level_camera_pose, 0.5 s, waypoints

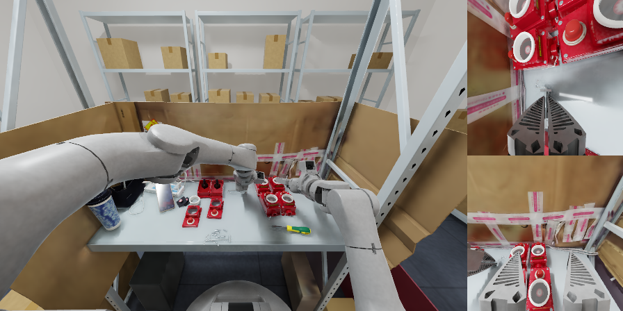R 274 472 618, 0 50 87, 100 0 0, 119. L 44 594 678, 0 87 50, 0 50 -87, 3. Base. Camera 618, 0 48 88, 100 0 0
R568618404500550587600500500119 L511649419500587550500550413003 B500500500

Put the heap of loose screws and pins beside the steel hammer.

L511649419500587550500550413014
